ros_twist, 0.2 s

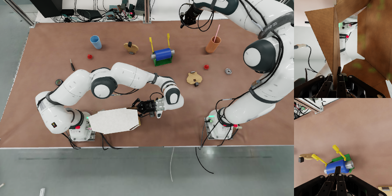R 628 -241 286, 6 37 -93, -14 -92 -37, 1. L 30 139 227, -16 99 3, -99 -16 -5, 4. Camera -151 9 1051, 30 1 -95, -1 -100 -1

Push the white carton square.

right_twist: {linear: {x: 0.000, y: 0.000, z: 0.000}, angular: {x: 0.00, y: 0.00, z: 0.00}}
right_gripper: {position: 0.001}
left_twist: {linear: {x: 0.047, y: 0.012, z: -0.097}, angular: {x: 0.00, y: -0.05, z: 0.00}}
left_gripper: {position: 0.000}
